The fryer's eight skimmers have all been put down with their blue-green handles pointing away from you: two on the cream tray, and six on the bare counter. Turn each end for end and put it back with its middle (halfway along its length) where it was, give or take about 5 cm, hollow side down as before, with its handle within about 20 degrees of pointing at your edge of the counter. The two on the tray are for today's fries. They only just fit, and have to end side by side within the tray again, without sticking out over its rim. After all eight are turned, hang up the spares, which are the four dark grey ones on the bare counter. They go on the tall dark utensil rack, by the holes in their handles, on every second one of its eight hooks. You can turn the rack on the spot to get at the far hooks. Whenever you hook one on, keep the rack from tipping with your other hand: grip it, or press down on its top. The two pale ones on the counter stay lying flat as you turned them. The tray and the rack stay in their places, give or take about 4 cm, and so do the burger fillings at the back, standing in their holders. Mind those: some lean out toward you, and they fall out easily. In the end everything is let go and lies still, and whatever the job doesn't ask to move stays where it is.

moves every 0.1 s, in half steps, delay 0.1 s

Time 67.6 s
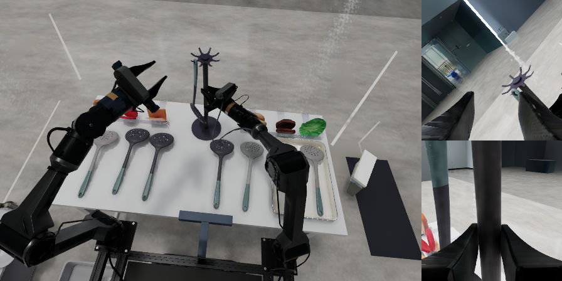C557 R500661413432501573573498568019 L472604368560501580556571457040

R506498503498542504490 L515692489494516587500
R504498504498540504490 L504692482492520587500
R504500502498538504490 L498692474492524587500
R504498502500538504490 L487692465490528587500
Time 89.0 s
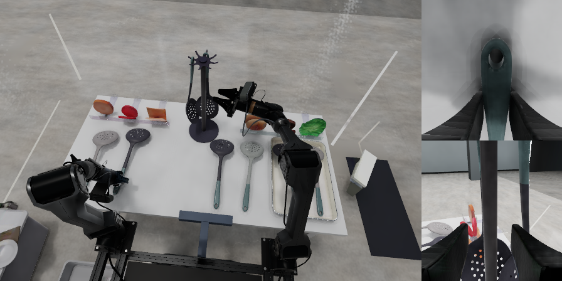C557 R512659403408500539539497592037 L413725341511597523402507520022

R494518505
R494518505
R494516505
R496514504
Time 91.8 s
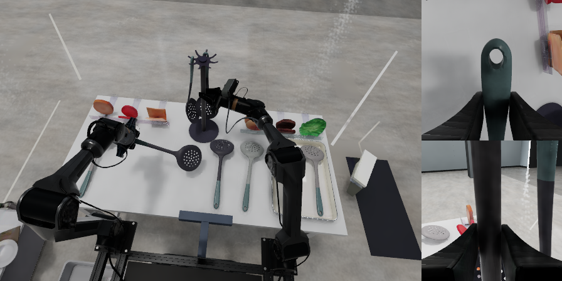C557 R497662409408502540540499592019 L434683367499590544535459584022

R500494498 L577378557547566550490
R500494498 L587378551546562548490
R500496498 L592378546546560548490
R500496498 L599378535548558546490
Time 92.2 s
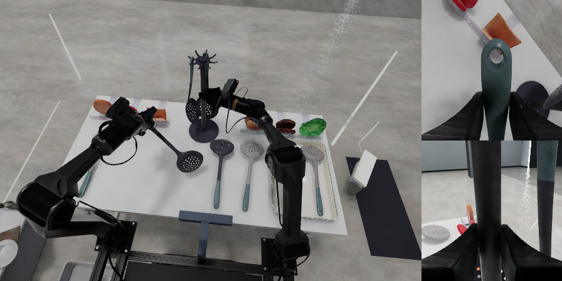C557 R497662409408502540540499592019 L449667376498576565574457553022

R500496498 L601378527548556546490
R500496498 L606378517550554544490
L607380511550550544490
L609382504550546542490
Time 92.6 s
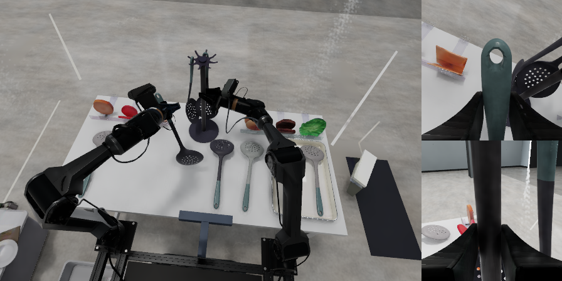C557 R497662409408502540540499592019 L467651381506559580595471514022

L609382502550544540490
L597394511545536534490
L586406523541530529490
L562428539532520517490
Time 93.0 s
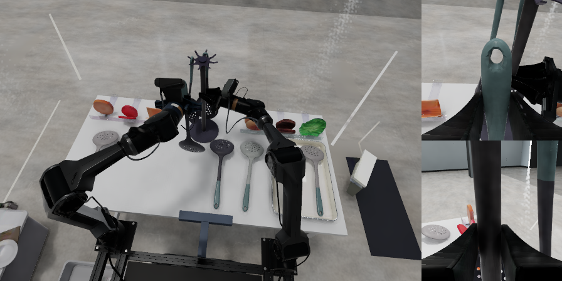C557 R497662409408502539539499592019 L486637382517542589599493485022

L544442548523514508490
L521456536514508503490
L502462522510502499490
L491466509508500497490
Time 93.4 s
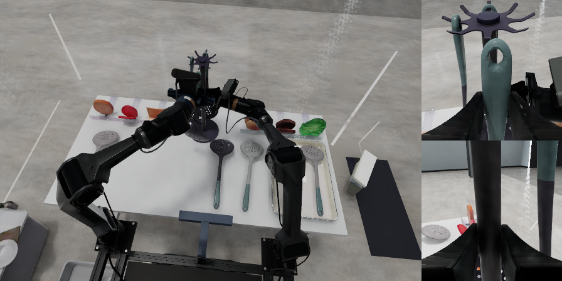C557 R497662409408502539539499592019 L495633388522536591597502476022

L490468505508498495490
L490468505505498493490
L490468505505498493490
L490472503506500495490
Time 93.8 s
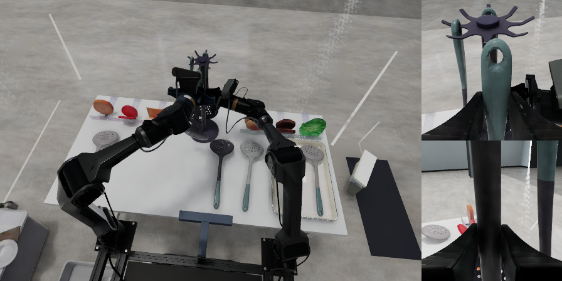C557 R497662409408502539539499592019 L495633388522536591597503475022

L492482501
L496488498
L498490498
L498492498
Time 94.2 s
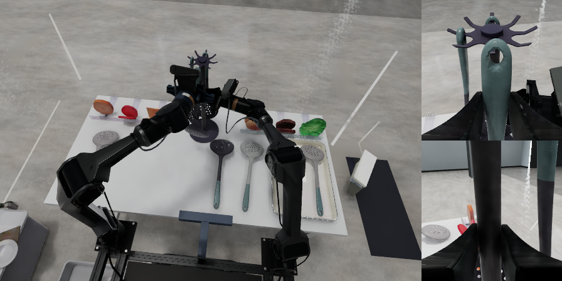C557 R497662409408502539539499592019 L494631389522534591597501476022

L498496498
hold
hold
hold
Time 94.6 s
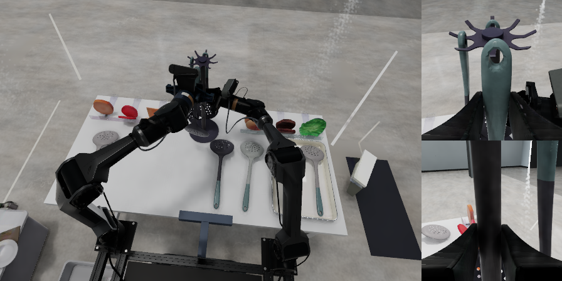C557 R497662409408502539539499592019 L494629388523533592597501476022

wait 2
L499508508
L499516514
L502520520
L506522522
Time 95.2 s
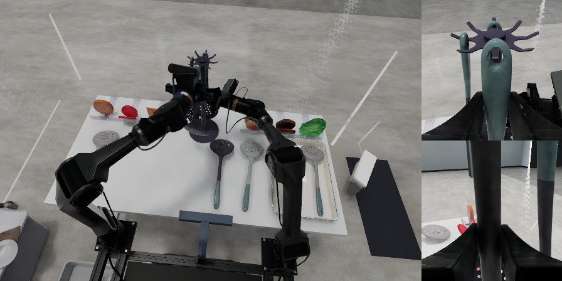C557 R497662409408502539539499592019 L494629390523532592597501475022

L508522517
L507520511
L507516507
L507514505
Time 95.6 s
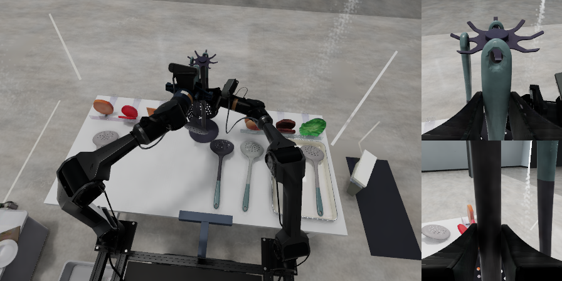C557 R497662409408502539539499592019 L494630391523532592597501475022

L506514503
L506514503
L504512504
L504508502
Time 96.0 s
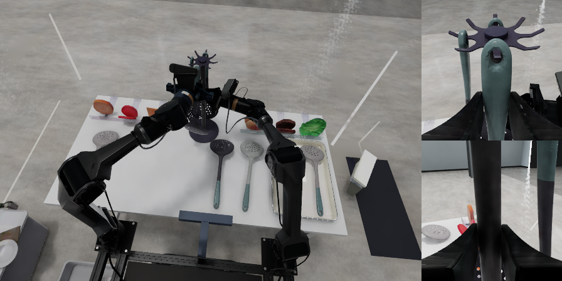C557 R497662409408502539539499592019 L494632392523533592597501475022

hold
hold
hold
hold
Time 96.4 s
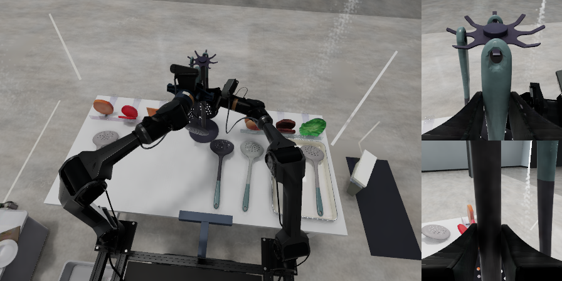C557 R497662409408502539539499592019 L494632392523533592597501476022

L500502502
L500504504
L503506508
L503508512
L503508516
L504508520
L504506522
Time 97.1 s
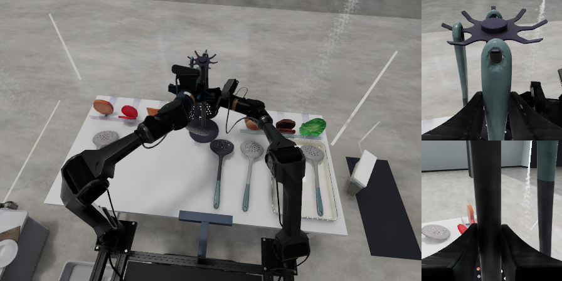C557 R497662409408502539539499592019 L495635394522534591597502476022

L506504522
L505504516
L503498508
L500496504
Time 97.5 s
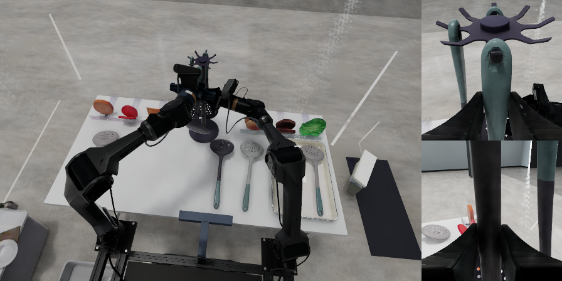C557 R497662409408502539539499592019 L496636397523534591597502476022

L500496502
L500496502
L500496502
L500496502
L500496500
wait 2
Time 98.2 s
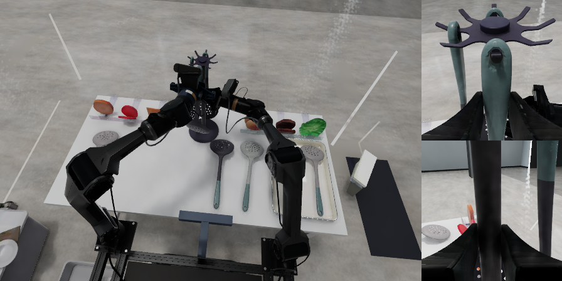C557 R497662409408502539539499592019 L496636397523533592597501476022

hold
L500498500500500500516
L500498500500500500516
L500500500500500500514
hold
L500504500
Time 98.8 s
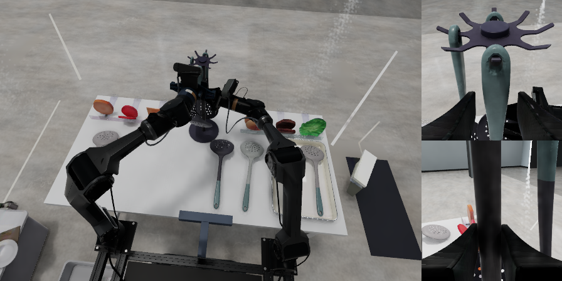C557 R497662409408502539539499592019 L496635397523533592597501476036

hold
hold
L491508463
L484510427500504502500
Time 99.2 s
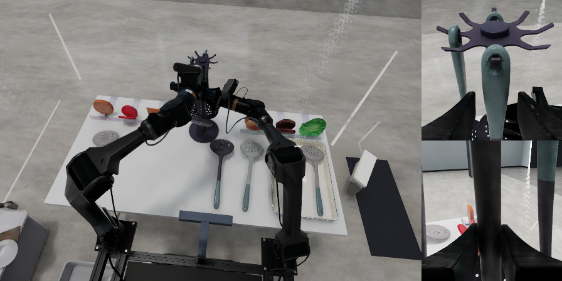C557 R497662409408502539539499592019 L496635397523533592597501476036

L478526430502516504500
L477532448506526503500
L488542483506536503500
L495548508506542503500
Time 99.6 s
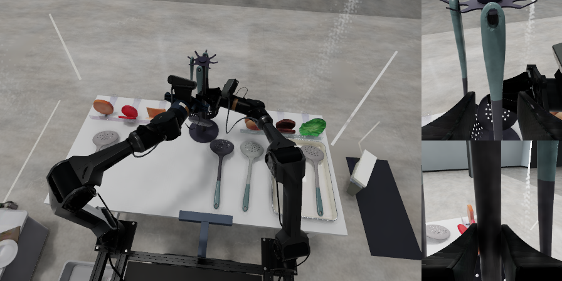C557 R497662409408502539539499592019 L492641388531533589594504466036

R500500500498500500520 L500544518506544501500
R500500500498500500520 L501540514508546499500
R537502487500502500516 L503534508510546497500
R572516474 L502534504509546493500
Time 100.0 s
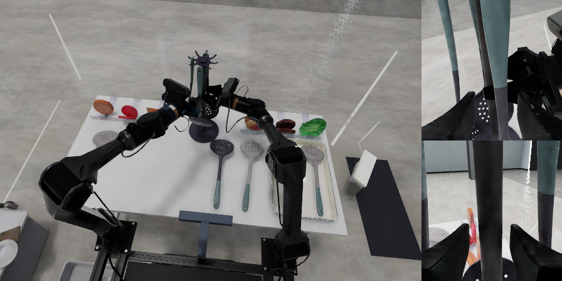C557 R497659408408500539539498592036 L491648391551531581584504446036

R584530456507508487500 L498536500509546493500
R582538449516514477500 L496538498509544491500
R527550437536520455500 L490538501509542487500
R478560434551524439500 L484538503511540483500
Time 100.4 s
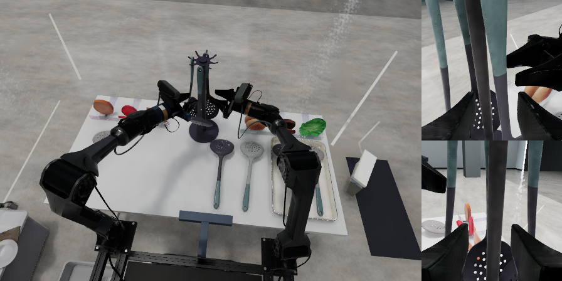C557 R509659400410502543543489590037 L490653392570524567569504427036

R454578434557526421500 L475536514512534477500
R450592432556526411500 L466536523512528473500
R468606431550520401505 L488528541512518473500
R486614431543516394505 L511520555512512475500
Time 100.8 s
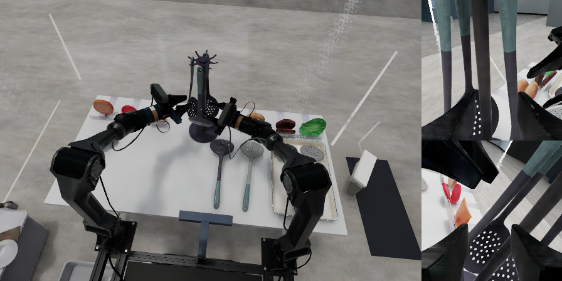C557 R502665388420519557539444573038 L485660395583511554554501416036

R503626425532506389500 L518506543509506483500
R517634418526498385500 L512496523505502490500
R528638407514486384500 L507492505503500494500
R535640399506478381500 L506492501
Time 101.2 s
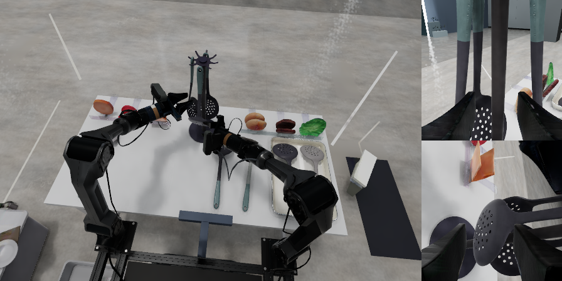C557 R501680375440546566500418557041 L486662401586503552552500414036

R538624404499474394500 L506496501
R533596423495472416500 L506498499
R536594412487466417500 L506498499
R541596392476456414500 L504498500
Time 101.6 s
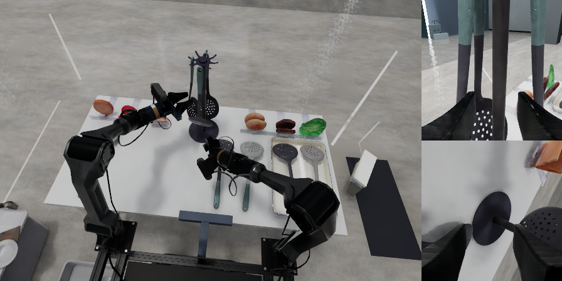C557 R504695361461569561451429550041 L486662402585501552552500415036

R545602372471444404500
R548594363466436407500
R548582361460434413500
R547566373461436425500
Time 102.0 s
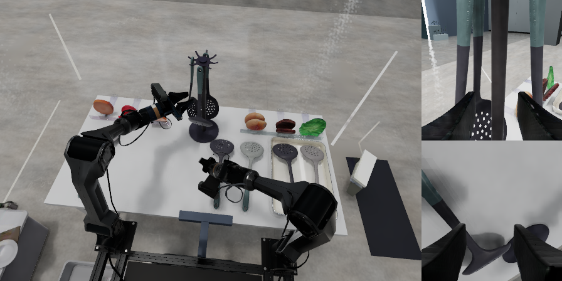C557 R508705342482589542414465536041 L487662402586501552552500414036

R544554384460440435500
R534540427472460456500
R525530462483478471500
R519524484492492483500
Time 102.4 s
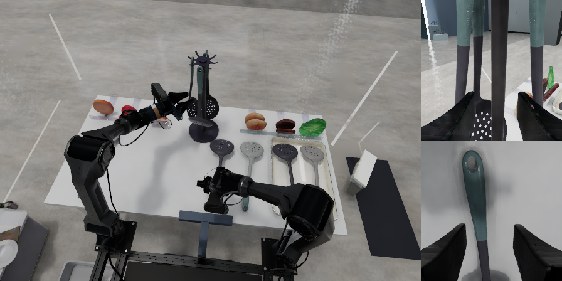C557 R512710327496597524401493512041 L487662402586501552552500414036

R518520494495496486500
R518520494495498486500
R518520494495498486500
R514516497497498488500
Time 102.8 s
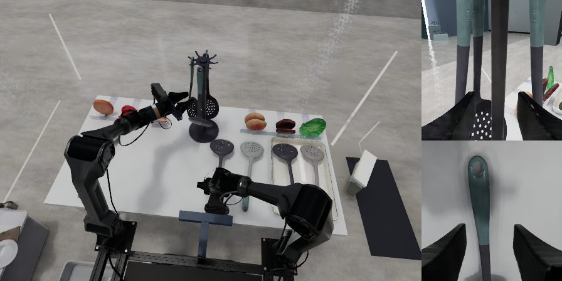C557 R513711326498598522401496511041 L487662402586501552552500414036

R510510499499498494500
R506504501
R504502502
hold
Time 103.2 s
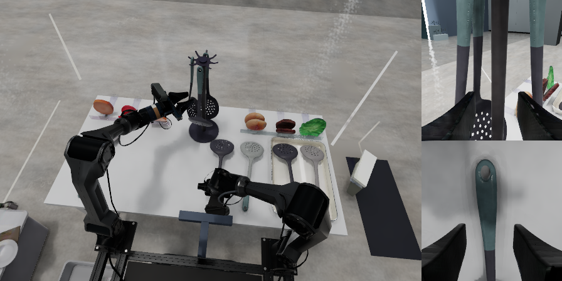C557 R514713325501598521401499511041 L487662402586501552552500414036

hold
hold
hold
hold
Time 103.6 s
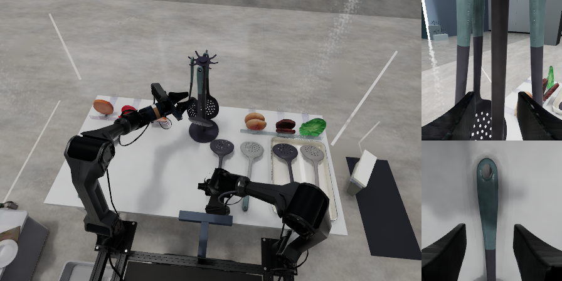C557 R514713326502598521401500510041 L487662402586501552552500414036

hold
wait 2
R498522504
R499542510
R499556512
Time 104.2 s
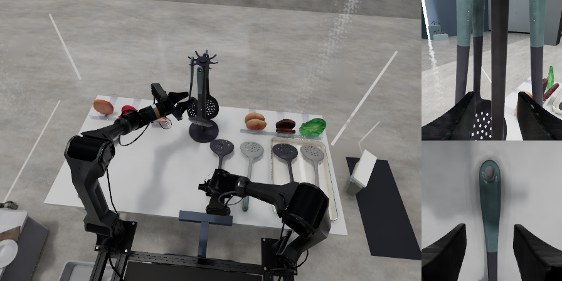C557 R514715325503598521400501510041 L487662402586501552552500414036

R501558512
R501550510
R501542506
R498526504500502500494
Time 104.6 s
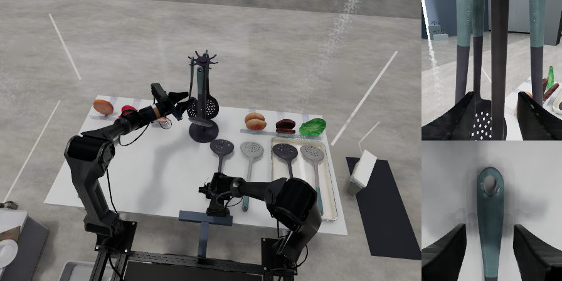C557 R515723326503598521400501508041 L487662402586501552552500414036

R498514504500502500494
R500506504500502500460
R498502504500504502463
R498502504500504502478
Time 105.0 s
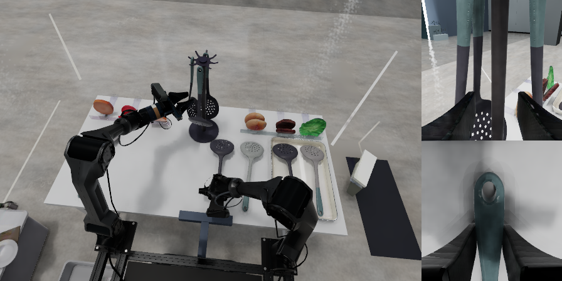C557 R515726326503598520400502508022 L487662402586501552552500414036

R498502504500504502478
R498502504500504502478
hold
hold
hold
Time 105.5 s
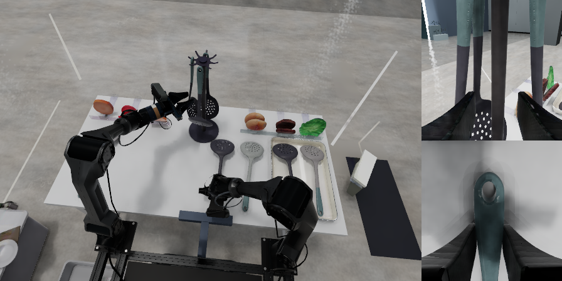C557 R515726326503598520400501509023 L487662402586501552552500414036

hold
R492470505500506504490 L523498510500500500492
R486438505501510506490 L544498522500500500492
R467400511498524518490 L557500529498500500495
R449372513493536531490 L557504533
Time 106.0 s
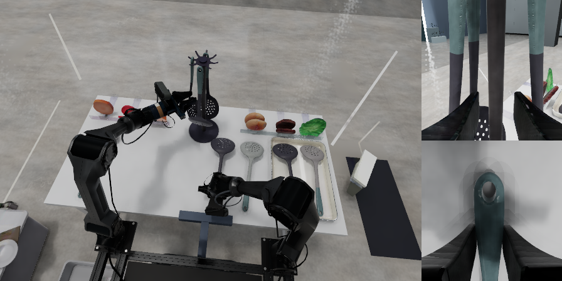C557 R513722328502598521401499513023 L491661403586499550550501414030

R433362518488546545490 L547504532
R424362523485552554490 L539504529
R420362529479556560490 L524506520
R421360535478558564490 L511506513
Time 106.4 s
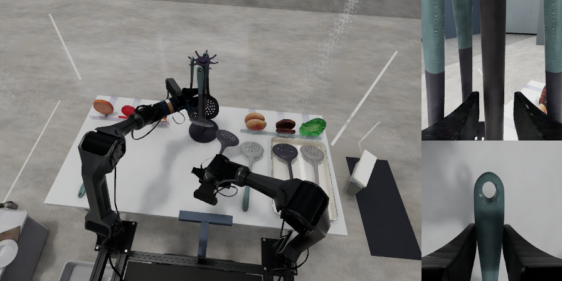C557 R503703332484597518410478538023 L500661408587500550550501413030

R429360542476556566490 L503506508496496500470
R436358548474556567490 L499504506496498500470
R451360563474554567490 L498504504498498502482
R464362573472554567490 L500504502498498502482
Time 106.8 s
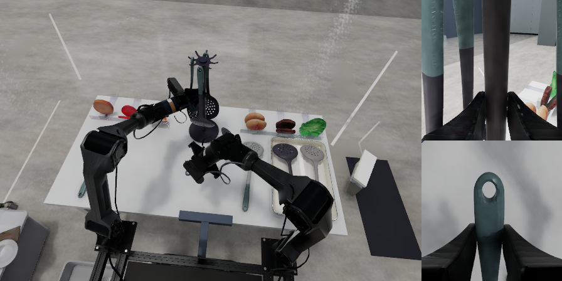C557 R492683341457589515439459568023 L500661408586500551551500414018

R488372587476552564490 L500504502498498502482
R504382594477550560490 L500504502
R523386598479546558490 L500504502498508502490
R533386598481542556490 L502504502498518502490
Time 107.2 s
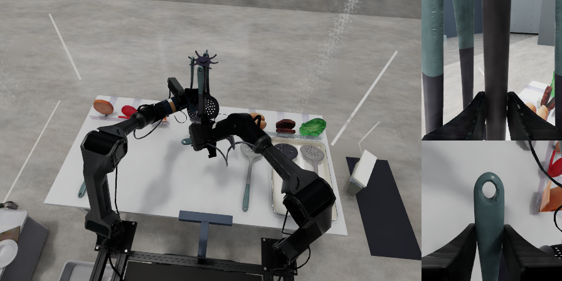C557 R491665357436574522480456587023 L501661409586500551551500414018

R544386592477538558490 L502502500500528502490
R552384588475536560490 L503502494500536500490
R565388581473534563490 L503504492502536500490
R573390576473530561490 L501504490502534502490
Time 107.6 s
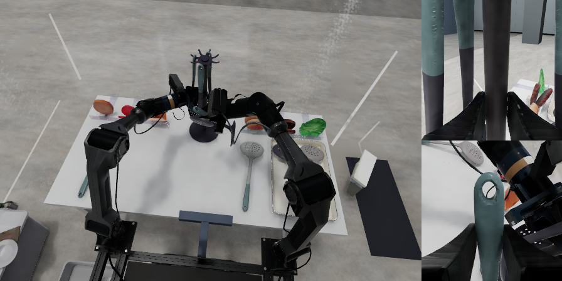C557 R500650375424556533516467593023 L502661410592501539539500408018

R583400573477526556490 L499504492500524502490
R589408570480522552490 L497504492500514500490
R568422566486518541490 L497504494500506500490
R542434563491514535490 L495504494
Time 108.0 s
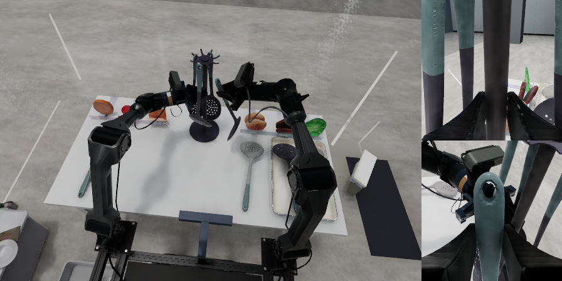C557 R515638391418538542541488591023 L502661410596501529529499404018

R500450544496506522490 L495504494
R468462529499500516490 L495504494
R465468509503496510490 L497502494
R472472496505496506490 L499502494
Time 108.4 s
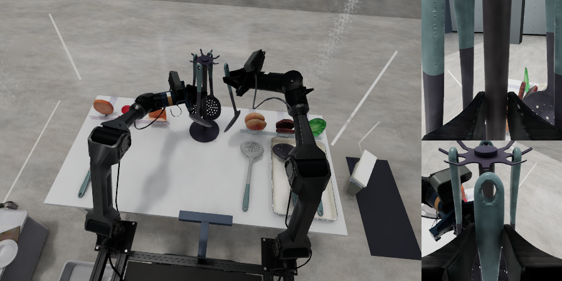C557 R518634401417531546548498588023 L502661409596500529529499404018

R483472491506496503490 L500502496
R489472491506498503490
R489474491506498503490
R489476489506498503490
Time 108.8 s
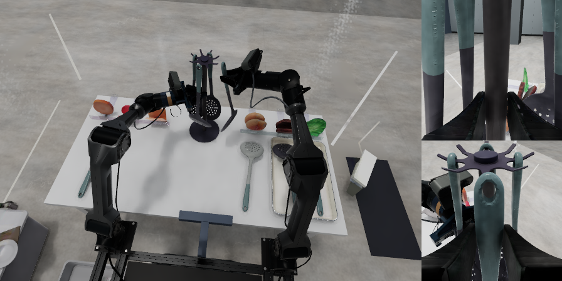C557 R517634401416531546547499588023 L502661409596500528528500404018

R491478491506498501490
R495480490
R497482492
R497486494
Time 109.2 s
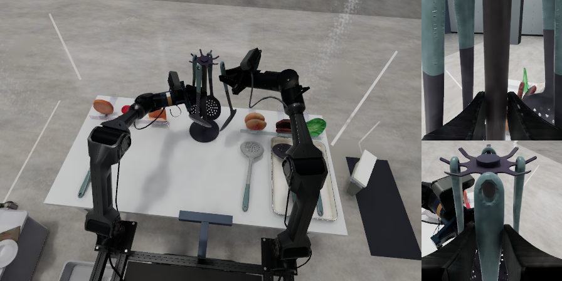C557 R516633401416530546547498588023 L501661409596500528528500404018

R498490496
R498494496
R500498498
hold
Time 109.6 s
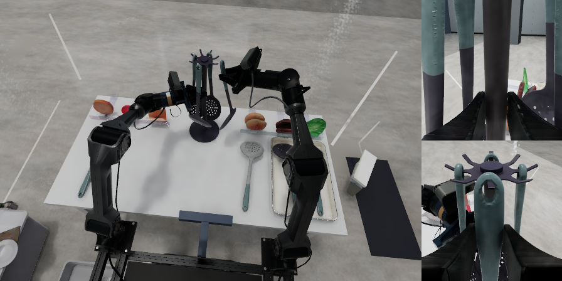C557 R515631400416529546547497588023 L501661409596500528528500404018

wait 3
R498504504
R499504508
R495506508
R491512509
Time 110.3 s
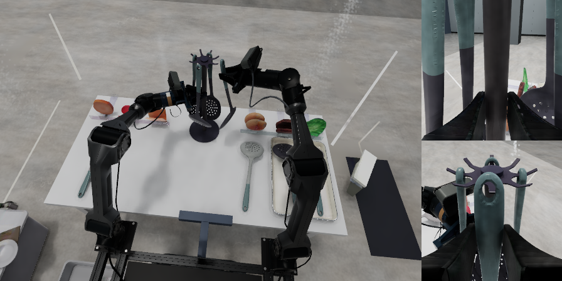C557 R515630400416528546547496588023 L501661409596500528528500404018

R493518509
R495518510
R499516510
R501514510
